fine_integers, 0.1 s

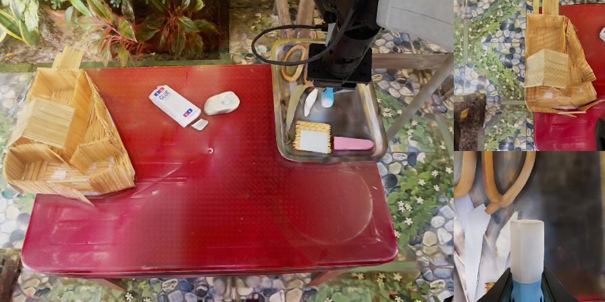R 424 -200 78, 20 -9 -98, -17 -98 6, 21. L 277 360 318, 47 1 -88, 1 -100 -1, 98. Camera 45 1 568, 45 -1 -89, -2 -100 0
42430,-20041,7810,30423,-2502,3144,2091,27652,36016,31793,-30370,-132,-7539,9820

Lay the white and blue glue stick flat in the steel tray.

42825,-22064,7490,30561,-1968,3830,955,27652,36018,31807,-30369,-132,-7548,9820
